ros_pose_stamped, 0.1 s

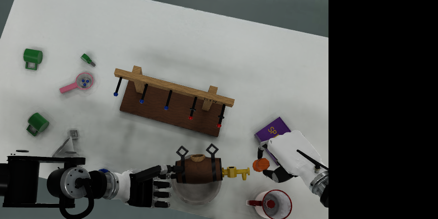R 347 -191 126, -40 57 -72, 83 55 -3, 26, tips -57 132 162, -66 180 181, -59 123 127, -78 125 114, -99 131 105. L 275 -16 147, 55 -83 10, -12 -20 -97, 50, tips 5 109 197, 4 192 200, 20 129 150, 41 136 144, 62 141 138. Camera 199 -2 1002, 23 7 -97, 28 -96 0
right_pose: {position: {x: 0.3465, y: -0.1914, z: 0.1263}, orientation: {x: -0.443, y: -0.814, z: -0.167, w: 0.337}}
right_gripper: {position: 0.0256}
right_thumb: {thumb_x: -0.0568, thumb_y: 0.1325, thumb_z: 0.1623}
right_index: {index_x: -0.0659, index_y: 0.1801, index_z: 0.1812}
right_middle: {middle_x: -0.0594, middle_y: 0.1230, middle_z: 0.1266}
right_ring: {ring_x: -0.0783, ring_y: 0.1245, ring_z: 0.1143}
right_little: {little_x: -0.0986, little_y: 0.1314, little_z: 0.1045}
left_pose: {position: {x: 0.2748, y: -0.0164, z: 0.1466}, orientation: {x: -0.261, y: 0.617, z: -0.729, w: 0.141}}
left_gripper: {position: 0.0500}
left_thumb: {thumb_x: 0.0049, thumb_y: 0.1094, thumb_z: 0.1970}
left_index: {index_x: 0.0040, index_y: 0.1916, index_z: 0.2000}
left_middle: {middle_x: 0.0197, middle_y: 0.1288, middle_z: 0.1497}
left_ring: {ring_x: 0.0409, ring_y: 0.1356, ring_z: 0.1440}
left_little: {little_x: 0.0619, little_y: 0.1414, little_z: 0.1384}

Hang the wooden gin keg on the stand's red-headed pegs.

right_pose: {position: {x: 0.3452, y: -0.2027, z: 0.0881}, orientation: {x: -0.452, y: -0.808, z: -0.163, w: 0.341}}
right_gripper: {position: 0.0000}
right_thumb: {thumb_x: -0.0568, thumb_y: 0.1324, thumb_z: 0.1623}
right_index: {index_x: -0.0659, index_y: 0.1799, index_z: 0.1812}
left_pose: {position: {x: 0.2571, y: -0.0250, z: 0.1336}, orientation: {x: -0.381, y: 0.602, z: -0.695, w: 0.098}}
left_gripper: {position: 0.0011}
